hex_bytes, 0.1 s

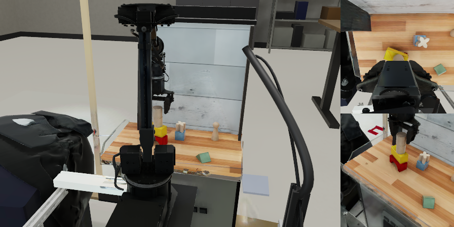R -36 335 821, 1 100 4, 98 0 -22, 49. Camera 451, 0 39 92, 100 -1 0

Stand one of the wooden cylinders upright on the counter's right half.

8008008007FC80A7FCDE7
